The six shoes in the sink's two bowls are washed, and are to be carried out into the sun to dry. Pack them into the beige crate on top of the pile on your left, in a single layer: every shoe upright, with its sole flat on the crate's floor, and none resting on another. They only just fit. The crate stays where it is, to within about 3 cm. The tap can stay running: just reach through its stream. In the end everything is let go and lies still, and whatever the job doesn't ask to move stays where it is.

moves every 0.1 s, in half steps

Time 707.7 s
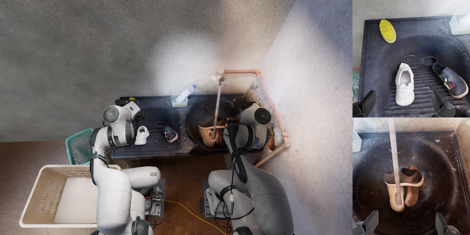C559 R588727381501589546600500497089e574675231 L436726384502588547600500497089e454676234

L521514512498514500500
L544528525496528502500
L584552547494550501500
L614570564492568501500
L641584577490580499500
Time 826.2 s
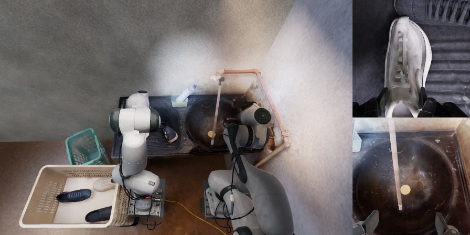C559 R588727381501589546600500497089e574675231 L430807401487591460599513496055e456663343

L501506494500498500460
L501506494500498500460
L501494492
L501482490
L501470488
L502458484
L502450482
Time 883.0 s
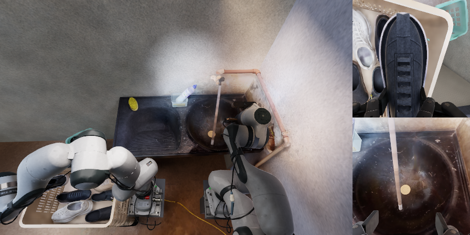C559 R588727381501589546600500497089e574675231 L321751294515594532480471594052e423651298

L512656519497504510490
L514668520497504512490
L512664515497504512490
L511658511497506512490
L503642508495506514490
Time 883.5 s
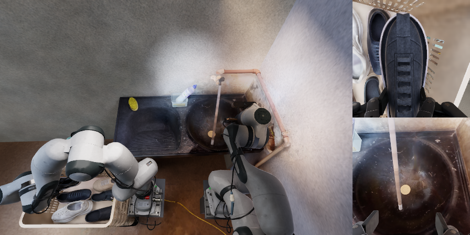C559 R588727381501589546600500497089e574675231 L325779299511594532480471594052e417654305

L497628506495506514490
L491612507493506513490
L489600507493504513490
L485588508495504512490
L485580508495504512490
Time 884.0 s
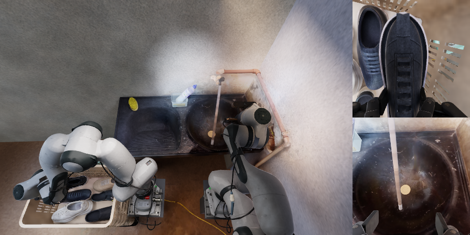C559 R588727381501589546600500497089e574675231 L325799304507595529481472594052e408660314

L485574506495506512490
L483572506495506514490
L483570508495506514490
L481570510493504513490
L483570506493504511490
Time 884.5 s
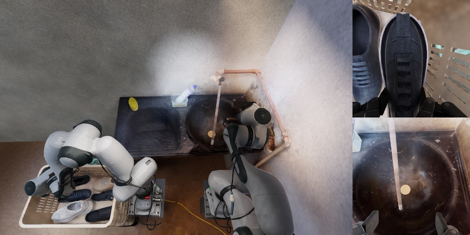C559 R588727381501589546600500497089e574675231 L323812309502596527483473595052e402666320

L484568502495504510490
L484560496495504508490
L481552488495504508490
L482536484497506506490
L484522484497506506490
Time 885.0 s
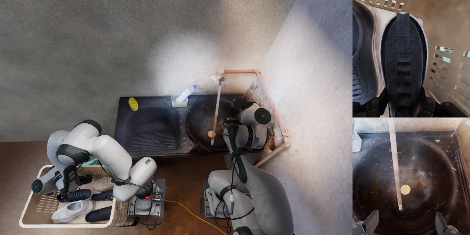C559 R588727381501589546600500497089e574675231 L322820311501597526483475595052e398671323

L486512484497504506490
L487508487497504506490
L491506489499504506490
L491508489499504506490
L493508489497504506490
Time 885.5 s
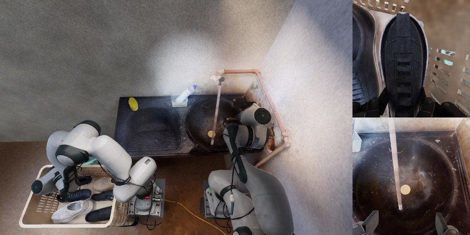C559 R588727381501589546600500497089e574675231 L321821310500597526485474595052e397672323

L495506491
L498504496
hold
hold
hold
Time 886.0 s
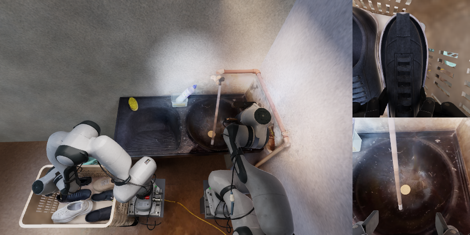C559 R588727381501589546600500497089e574675231 L321822309499597525486475596052e396672323

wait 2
L500512502
L496524502
L494536503
L490544503
L486544503
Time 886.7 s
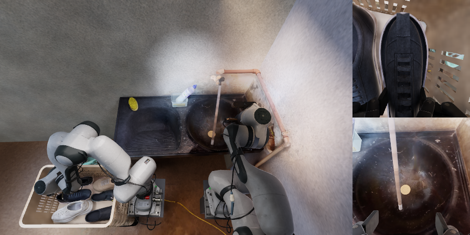C559 R588727381501589546600500497089e574675231 L321826310499597525486475596052e394675323

L484542502
L484536500
L484532500
L488520501
L490512499
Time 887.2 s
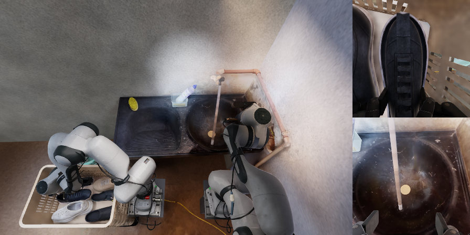C559 R588727381501589546600500497089e574675231 L319832310499597525486475596052e390679325

L492504499
L494502499
L496500500
hold
hold
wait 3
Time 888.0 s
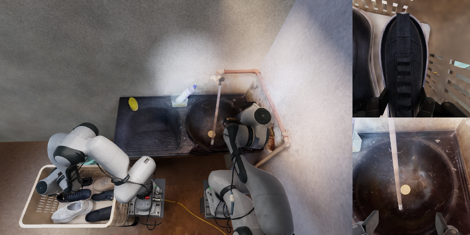C559 R588727381501589546600500497089e574675231 L318832310499597525486475596052e390680324

hold
L500500502500500500523
L500500500500500500523
L500500500500500500523
L500498496500500498516
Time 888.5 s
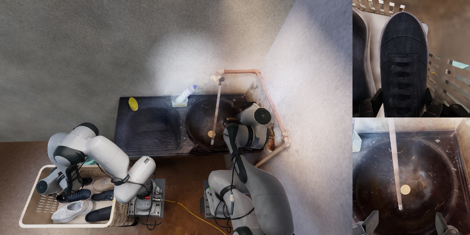C559 R588727381501589546600500497089e574675231 L318832311499597525487475596067e390680325

L501498494500498498507
L502498500
L502478496
L503458492
L503432486
